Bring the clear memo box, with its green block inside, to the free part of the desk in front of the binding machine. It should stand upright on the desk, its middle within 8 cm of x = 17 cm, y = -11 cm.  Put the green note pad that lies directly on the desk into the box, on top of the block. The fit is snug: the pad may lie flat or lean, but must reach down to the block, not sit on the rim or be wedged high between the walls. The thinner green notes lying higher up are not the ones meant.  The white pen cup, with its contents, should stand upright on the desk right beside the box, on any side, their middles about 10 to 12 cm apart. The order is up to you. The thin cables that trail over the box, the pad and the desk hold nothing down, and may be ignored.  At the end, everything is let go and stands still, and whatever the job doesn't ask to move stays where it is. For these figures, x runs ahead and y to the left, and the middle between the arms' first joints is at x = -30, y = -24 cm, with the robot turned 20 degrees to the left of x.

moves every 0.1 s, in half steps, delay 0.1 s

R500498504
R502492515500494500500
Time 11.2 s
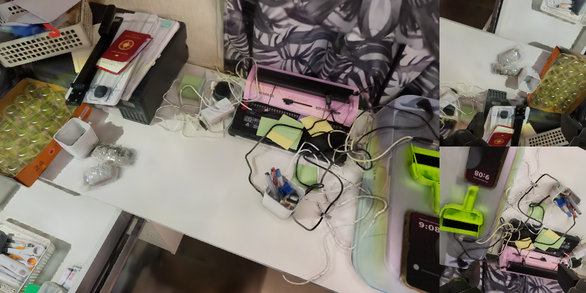C559 R589588306499589546400498503088 L406585311500587549400498503088

R502482536497488499500
R503472558497480499500
R500470582495476498500
R499470604496472497500
R491476627495466496500
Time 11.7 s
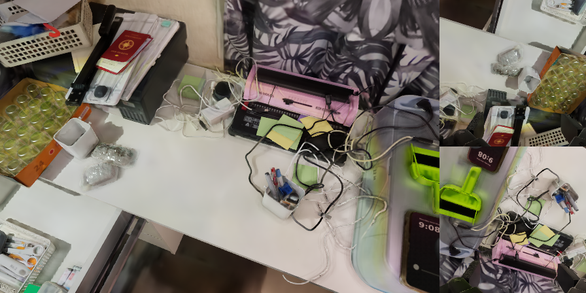C559 R589584317494590544400498491088 L406585311500587549400498503088

R479484647495462496500
R463498667494458497500
R444516685494456497500
R421538698493454495500
R394562704493452495500
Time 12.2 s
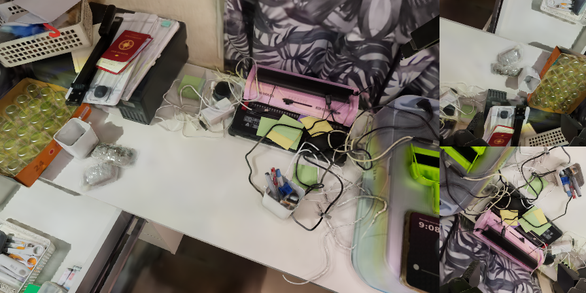C559 R581583354484592536408500460088 L406585311500587549400498503088

R365586702493452495500
R338610694494452494500
R313630678494452494500
R294648657494452494500
R282660631494452494500
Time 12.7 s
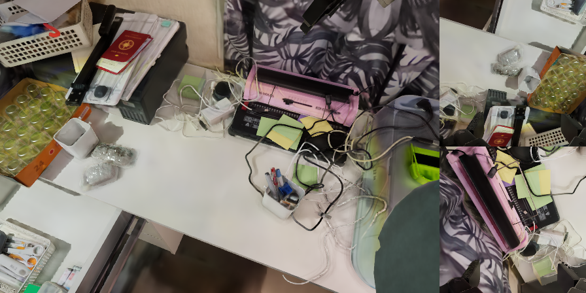C559 R547606398476594523430500429088 L406585311500587549400498503088

R276670603496456493500
R281672575497458495500
R290668547497462495500
R308654525497466495500
R333638509498472497500
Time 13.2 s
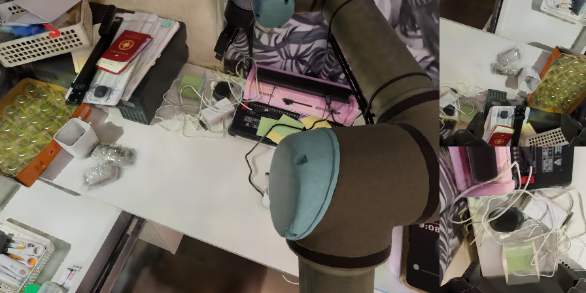C559 R497644417475596512458500409088 L406585311500587549400498503088

R364616498498476497500
R400588494499482498500
R437554494499490498500
R473524497
R493506499
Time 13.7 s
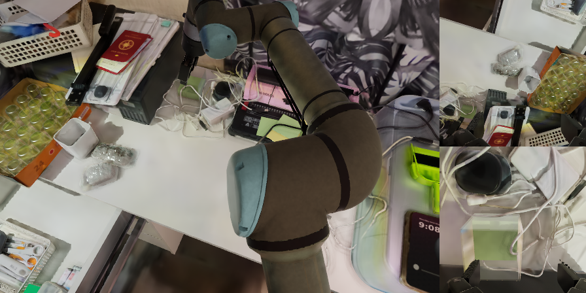C559 R472665417475597507472500404088 L406585311500587549400498503088

hold
hold
hold
R497512499500500500460
R493524499500500500460
R489534497500502500460
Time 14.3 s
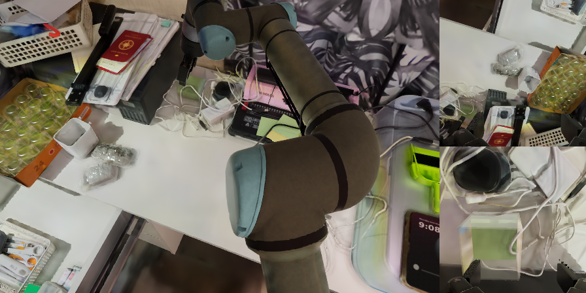C559 R472666417475597507472500404079 L406585311500587549400498503088

R489534497500502500475
R494534497500502500471
R497532499500500500480
R499536498500500500481
R499528498500500500493
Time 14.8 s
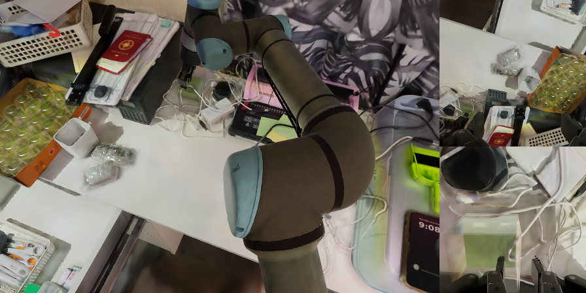C559 R470673417475597508471500404030 L406585311500587549400498503088

R499526498
R499524498
R499520498499498498474
R499510498499498498474
R498504501500500500476
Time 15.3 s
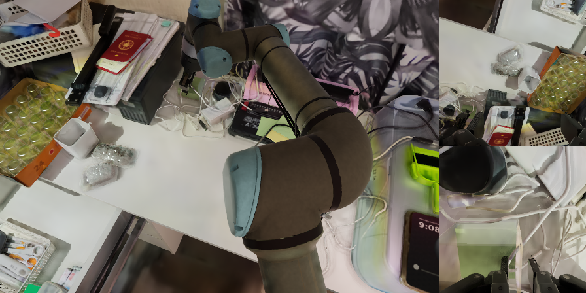C559 R470678416475597508471500404017 L406585311500587549400498503088

R498500501500500500492
hold
hold
hold
hold
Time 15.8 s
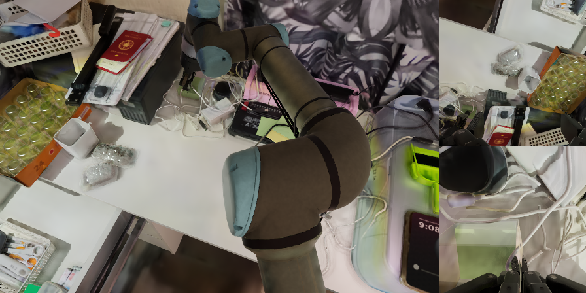C559 R470678417476597507471500404003 L406585311500587549400498503088

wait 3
R500466500
R500430500
R500402500
R499394503
R509412472501518502497
R520424441501534502497
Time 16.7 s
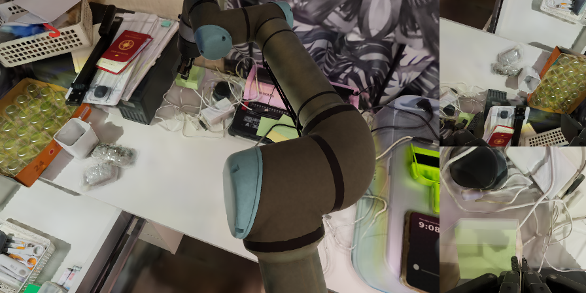C559 R470663416476597507470500405003 L406585311500587549400498503088

R528434415501546502497
R527434421502546499497
R528436420502546499497
R526436419502546499497
R527438418501546502497
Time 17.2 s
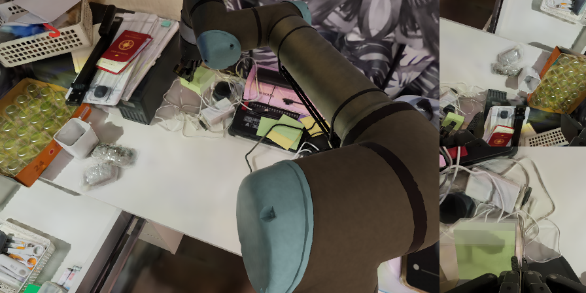C559 R476649399480597515440500420003 L406585311500587549400498503088

R527438418501546502497
R519458448501528502497
R506478478502512499497
R499496503
hold
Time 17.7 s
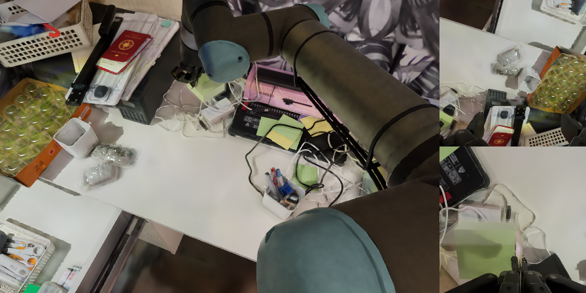C559 R480640386484597520423500436003 L406585311500587549400498503088

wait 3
R502502495
R506510483500502500497
R512524461500506500497
R520536441500508500497
R526548419500512500497
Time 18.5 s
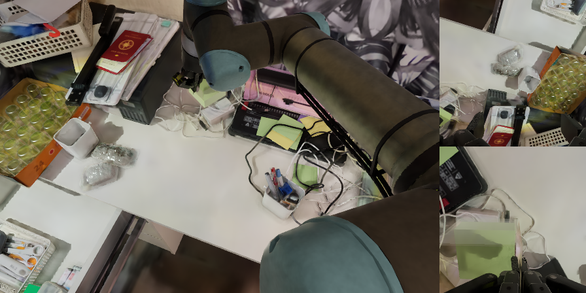C559 R481644382484597520421500438003 L406585311500587549400498503088

R529558401500512500497
R535564382500514500497
R540570367500514500497
R544570358500516500497
R548570352502516499497
